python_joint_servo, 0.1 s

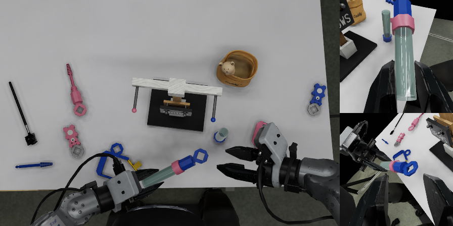R joints 13 -69 -10 -33 78 41 40, 174 -106 197, 22 88 -42, 71 -44 -55, 37. L joints 13 63 -32 -35 -25 1 -16, 145 27 116, 35 -86 -37, -92 -39 5, 21. Camera 109 0 1028, 18 0 -98, -1 -100 0
right.servo_j([0.218, -1.207, -0.172, -0.582, 1.357, 0.708, 0.696])
right.gripper.move(0.037)
left.servo_j([0.219, 1.092, -0.564, -0.619, -0.436, 0.025, -0.281])
left.gripper.move(0.021)

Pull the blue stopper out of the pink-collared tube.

right.servo_j([0.274, -0.941, -0.031, -0.644, 1.442, 0.660, 0.466])
right.gripper.move(0.038)
left.servo_j([0.496, 1.035, -0.418, -0.581, -0.326, -0.261, -0.148])
left.gripper.move(0.000)
